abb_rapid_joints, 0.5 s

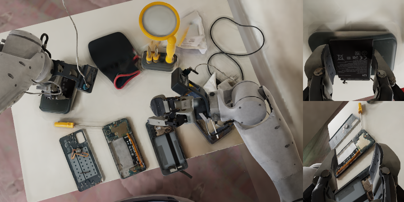R joints -70 -60 61 -90 2 -35 65, 390 -4 87, -2 98 -21, 78 -12 -62, 50. L joints -20 -71 69 -72 40 -43 16, 493 229 39, -1 -21 -98, -96 29 -6, 58. Camera 171 10 1084, 25 -1 -97, -6 -100 0
T_ROB_R: MoveAbsJ [-69.5,-59.8,61.4,-89.7,1.6,-34.9,65.3], vmax, fine, tool0;
T_ROB_R: g_MoveTo 50.0;
T_ROB_L: MoveAbsJ [-20.4,-70.7,68.7,-71.6,39.8,-42.8,15.8], vmax, fine, tool0;
T_ROB_L: g_MoveTo 58.4;

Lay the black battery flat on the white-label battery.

T_ROB_R: g_MoveTo 50.3;
T_ROB_L: MoveAbsJ [-21.0,-71.4,68.3,-73.3,37.8,-42.1,13.7], vmax, fine, tool0;
T_ROB_L: g_MoveTo 45.1;
